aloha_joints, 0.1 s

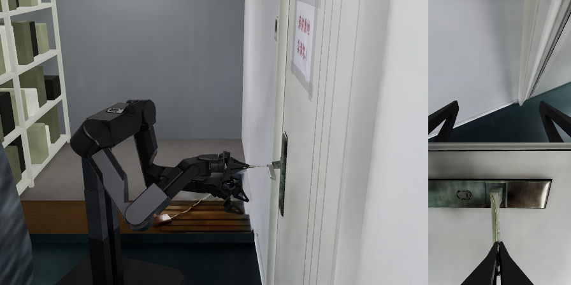R joints -47 16 37 -101 43 37 29, 700 -38 1047, 94 35 -2, 2 1 100, 2. L joints 5 -10 1 86 0 -1 -34, 602 284 697, 84 10 -53, 1 -99 -16, 99. Torso joints 100. Camera 1158 -1662 1759, -32 88 -34, 94 34 0
[0.083, -0.168, 0.016, 1.505, 0.008, -0.015, -0.588, 0.99, -0.820, 0.283, 0.642, -1.756, 0.749, 0.644, 0.512, 0.02, 0.100]

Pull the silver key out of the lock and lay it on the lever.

[0.089, -0.168, 0.015, 1.506, 0.009, -0.016, -0.594, 0.99, -0.909, 0.271, 0.628, -1.647, 0.742, 0.637, 0.459, 0.00, 0.100]
